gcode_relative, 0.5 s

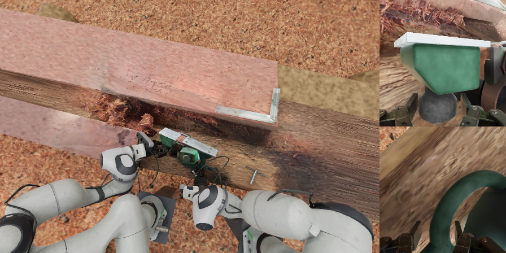R 284 94 32, 64 17 -75, 43 73 54, 51. L 354 303 45, 41 -66 -63, -43 -75 51, 66. Camera 277 147 1053, 21 5 -98, 23 -97 0

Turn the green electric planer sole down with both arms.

T1 G91 G1 X0.2 Y0.8 Z2.0 A-0.1 B0.8 C0.0 S0.0
T2 G91 G1 X0.4 Y0.1 Z1.1 A0.2 B0.6 C0.3 S14.2
